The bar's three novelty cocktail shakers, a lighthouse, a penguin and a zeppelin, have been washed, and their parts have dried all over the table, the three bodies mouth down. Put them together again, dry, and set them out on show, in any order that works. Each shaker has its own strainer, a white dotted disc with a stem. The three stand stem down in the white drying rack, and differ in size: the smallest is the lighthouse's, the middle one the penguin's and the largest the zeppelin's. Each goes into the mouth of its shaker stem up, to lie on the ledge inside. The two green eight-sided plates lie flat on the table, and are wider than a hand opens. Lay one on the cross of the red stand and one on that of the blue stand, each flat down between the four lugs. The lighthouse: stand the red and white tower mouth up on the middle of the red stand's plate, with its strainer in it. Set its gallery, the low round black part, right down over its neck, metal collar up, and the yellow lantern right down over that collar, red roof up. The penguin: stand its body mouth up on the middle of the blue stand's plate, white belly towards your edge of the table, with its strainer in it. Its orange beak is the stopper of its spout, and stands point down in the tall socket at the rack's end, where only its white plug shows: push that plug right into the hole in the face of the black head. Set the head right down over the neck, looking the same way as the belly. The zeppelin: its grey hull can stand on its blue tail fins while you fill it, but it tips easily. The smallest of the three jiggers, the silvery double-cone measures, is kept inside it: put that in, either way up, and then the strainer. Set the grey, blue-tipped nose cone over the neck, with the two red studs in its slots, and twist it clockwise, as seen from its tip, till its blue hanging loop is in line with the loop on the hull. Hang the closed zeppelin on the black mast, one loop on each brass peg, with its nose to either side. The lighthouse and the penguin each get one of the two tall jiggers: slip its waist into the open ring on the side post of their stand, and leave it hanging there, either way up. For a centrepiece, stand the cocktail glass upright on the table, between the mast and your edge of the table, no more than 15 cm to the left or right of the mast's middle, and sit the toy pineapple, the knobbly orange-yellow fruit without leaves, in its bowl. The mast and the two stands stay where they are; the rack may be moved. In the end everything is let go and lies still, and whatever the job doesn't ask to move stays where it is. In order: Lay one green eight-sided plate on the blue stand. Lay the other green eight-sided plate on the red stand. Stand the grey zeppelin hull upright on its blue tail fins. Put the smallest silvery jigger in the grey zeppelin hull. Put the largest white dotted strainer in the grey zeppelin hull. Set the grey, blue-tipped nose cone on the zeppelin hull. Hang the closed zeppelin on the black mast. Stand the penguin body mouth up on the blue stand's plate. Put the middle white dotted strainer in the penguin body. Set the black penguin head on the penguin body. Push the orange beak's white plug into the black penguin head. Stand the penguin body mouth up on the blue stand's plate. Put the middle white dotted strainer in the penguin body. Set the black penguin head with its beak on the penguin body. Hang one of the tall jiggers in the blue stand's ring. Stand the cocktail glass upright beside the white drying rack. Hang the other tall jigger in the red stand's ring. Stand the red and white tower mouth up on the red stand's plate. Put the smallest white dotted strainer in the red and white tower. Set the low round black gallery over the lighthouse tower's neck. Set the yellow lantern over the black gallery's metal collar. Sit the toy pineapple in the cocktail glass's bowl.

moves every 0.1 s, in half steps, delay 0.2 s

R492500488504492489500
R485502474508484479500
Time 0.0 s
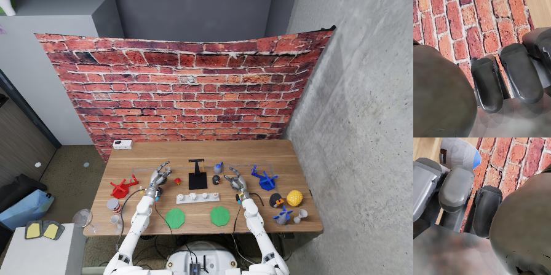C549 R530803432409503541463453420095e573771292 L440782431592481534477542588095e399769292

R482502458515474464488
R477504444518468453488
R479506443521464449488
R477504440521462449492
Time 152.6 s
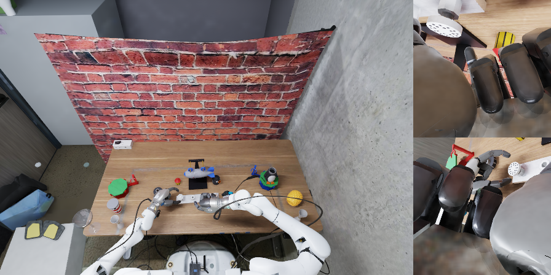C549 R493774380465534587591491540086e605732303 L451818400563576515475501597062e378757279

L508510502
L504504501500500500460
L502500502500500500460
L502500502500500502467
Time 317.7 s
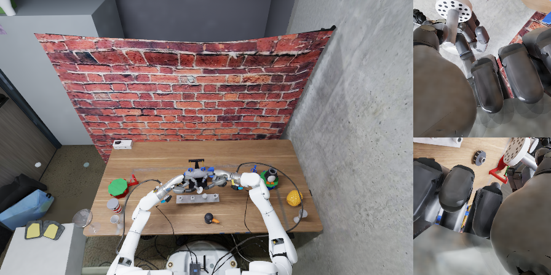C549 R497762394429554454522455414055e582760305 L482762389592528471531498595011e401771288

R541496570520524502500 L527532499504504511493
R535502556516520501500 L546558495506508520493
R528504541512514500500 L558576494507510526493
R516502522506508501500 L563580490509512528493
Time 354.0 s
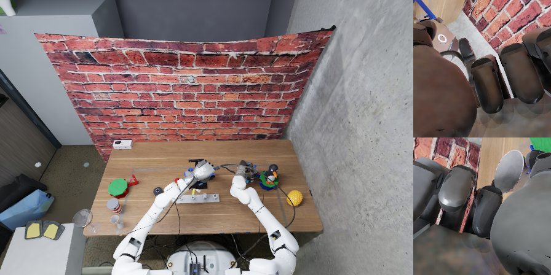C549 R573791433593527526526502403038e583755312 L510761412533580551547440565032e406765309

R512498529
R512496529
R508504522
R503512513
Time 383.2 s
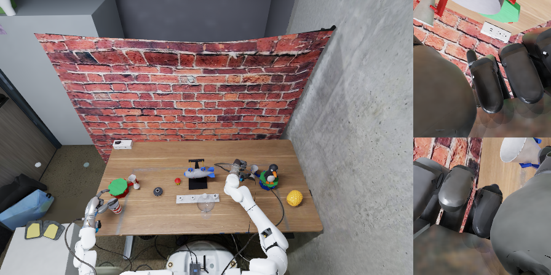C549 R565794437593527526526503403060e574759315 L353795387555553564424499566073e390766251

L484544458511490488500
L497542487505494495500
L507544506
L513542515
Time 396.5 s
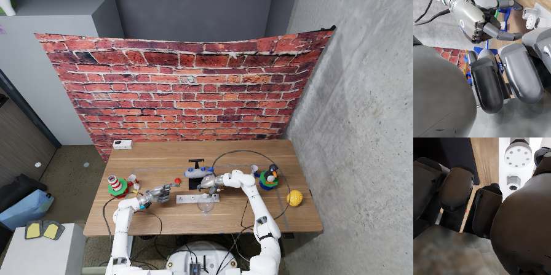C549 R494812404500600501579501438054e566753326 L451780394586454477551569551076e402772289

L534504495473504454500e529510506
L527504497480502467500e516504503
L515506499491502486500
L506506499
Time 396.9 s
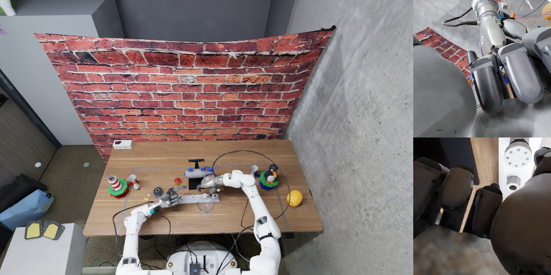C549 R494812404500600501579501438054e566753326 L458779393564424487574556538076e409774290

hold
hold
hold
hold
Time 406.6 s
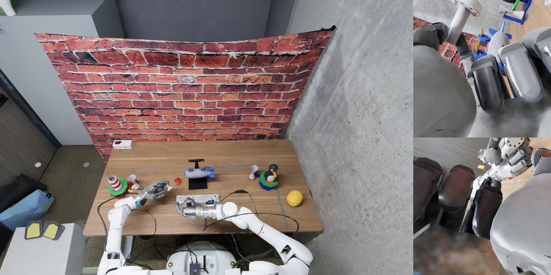C549 R461770374450508586586519548049e591755300 L435776404588454487545570556010e391764292

R420488512476520520500 L422480521521484529494
R421494508474520517500 L423480519519484528494
R414496499472520517500 L421480519519484528494e464472487
R408498491472520517500 L421480517518484530494e464470487
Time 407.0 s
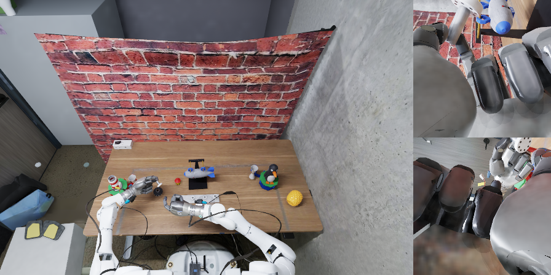C549 R446766378463516591588538529049e576765302 L419773409596474494523568569010e385760290

R421498486477514514500 L421482515516484530494
R436500483482508509500e438516502 L423482515516486530494
R465500491491504504500e470506506 L421478515516486530494
R485498493 L419478516516484530494
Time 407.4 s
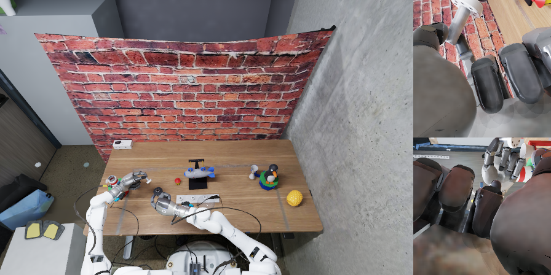C549 R431766377472528592586549511049e561772302 L403769413600495503501561579010e379755288

L416482513516484530494
L412484513516482530494
L405490513514480529494
L403494513513480527494
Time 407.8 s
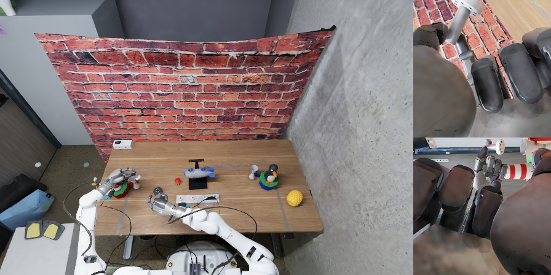C549 R429766376472529592586550511049e558773302 L386765416598515515479549585010e376752287

L398504512513478525494
L394510511513476525494
L393520507510474522494
L393526505510472520494
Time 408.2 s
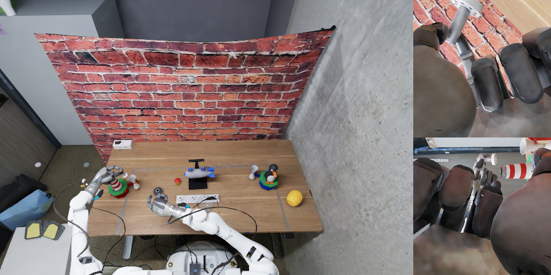C549 R429766376472529591586550511049e558773302 L366766419589531532458535584010e374750286

L414528501507478516494
L437526497504484509494
L470512498501492504494
L492504498
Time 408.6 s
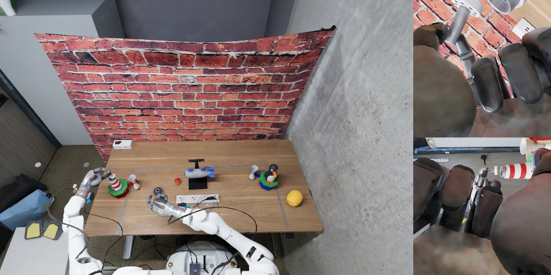C549 R429766376472529591586550511049e558773302 L348771420579538548441525577010e374749287

hold
hold
hold
L502504502
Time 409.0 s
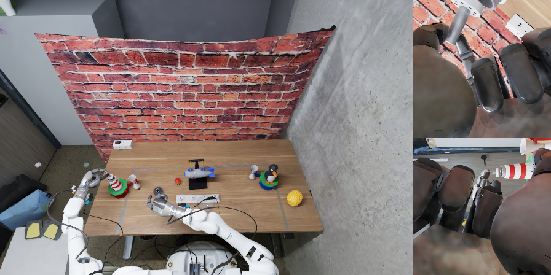C549 R429766376472529591586550511049e558773302 L348772419578539548440525576010e374749287

L503512505497500504494
L504514503
L502512500
L498506502
L495506503500500502494
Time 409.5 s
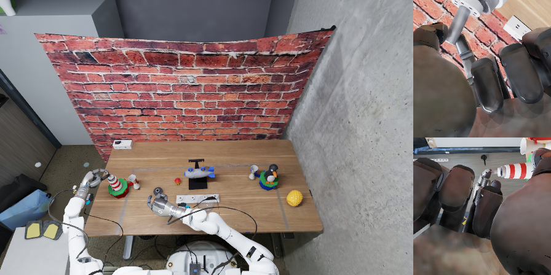C549 R429766376472529592586550511049e558773302 L348774420578541548440525576010e374749288

L497504504
L497504504502500502494
L502504500506500511494
L507506497509500518494
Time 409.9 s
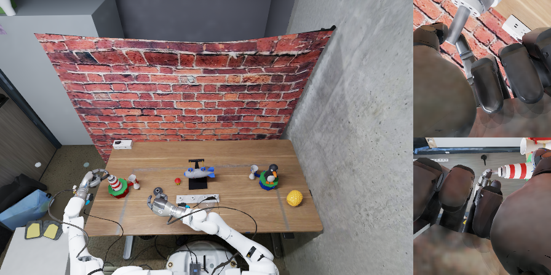C549 R429766376472529592586550511049e558773302 L347774420577542548440524576010e375749288

L511510494508502520494
L513512495508502520494
L511512496505500515494
L511510496502500509494
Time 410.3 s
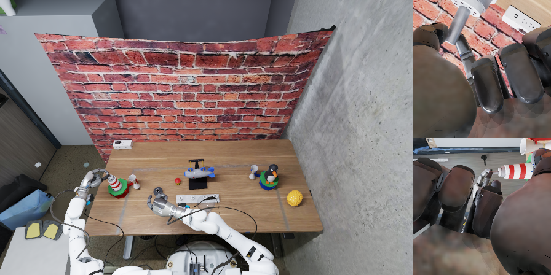C549 R429766376472529592586550511049e558773302 L347775420570549551437510577010e375750287

L511510496503502507494
L509508498503502507494
L504508499
L502504498
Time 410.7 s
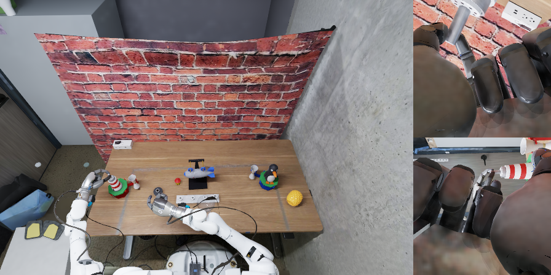C549 R429766376472529592586550511049e558773302 L349776419568552552437504577010e375751285

L502504498
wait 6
L500504500
L500504500502500500530
L500500500502500500530
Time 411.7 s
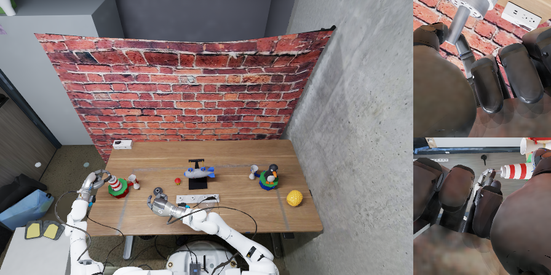C549 R429766376472529592586550511049e558773302 L349777419568552552437504578010e375751285

L500498502500500500518
hold
hold
hold
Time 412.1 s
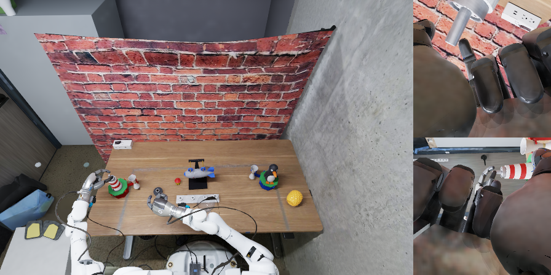C549 R429766376472529592586550511049e558773302 L349778419567552553437504578034e375751286

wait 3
L491494494
L484490489
L470480478
L461478470
L465476470
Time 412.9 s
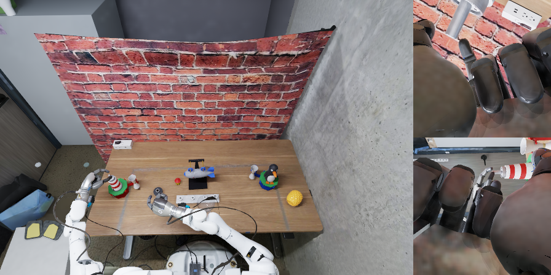C549 R429766376472529592586550511049e558773302 L347775417568552552438504578034e374750285

L473476474500500502500
L516478483500510510509
L553478492499516516509
L584500497496520520512
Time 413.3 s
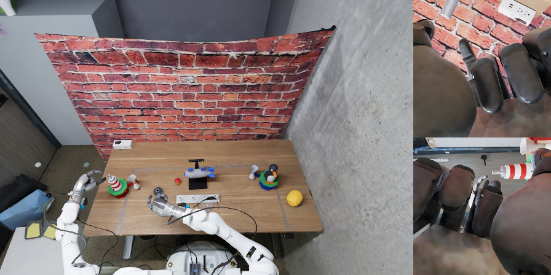C549 R429766376472529592586550511049e558773302 L343770413567554551439502579038e372748281

L597520495492520521509
L600544492488520520512
L598556489487518522509
L596564489487516522512
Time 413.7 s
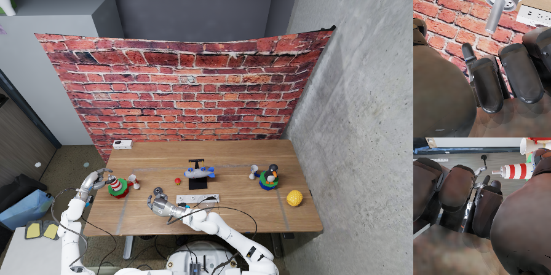C549 R429766376472529592586550511049e558773302 L362772412565566538451498587054e371746277

L597564487488516520508
L594566491488514518511
L593568493490512520509
L589574494490508520513
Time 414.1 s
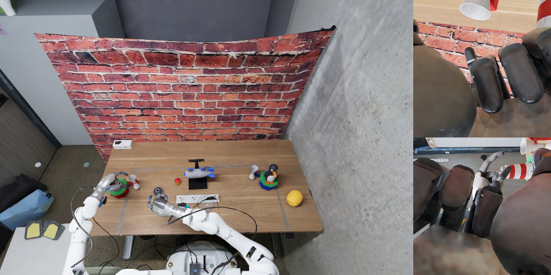C549 R429766376472529592586550511049e558773302 L380785410558578526460499592068e370747274

L586578491490506518510
L582584490491504516505
L577588491491502516500
L571588502491498516500e519524518
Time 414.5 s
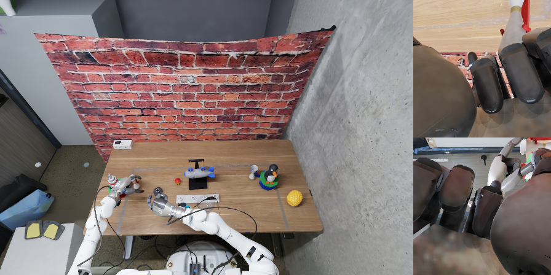C549 R429766376472529592586550511049e558773302 L396801409546587518464500593081e372749274

L569588512491496516500
L553570519493496515500
L540550526496496511500
L518522520499496506500
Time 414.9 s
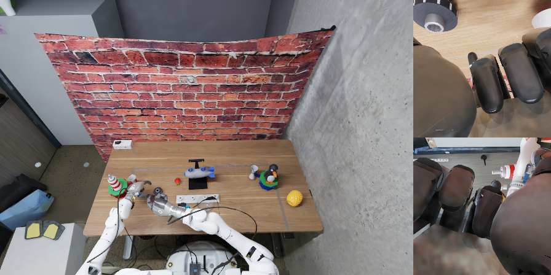C549 R429766376472529592586550511049e558773302 L407818411534593513461502592081e376754277

L509508508
hold
hold
hold
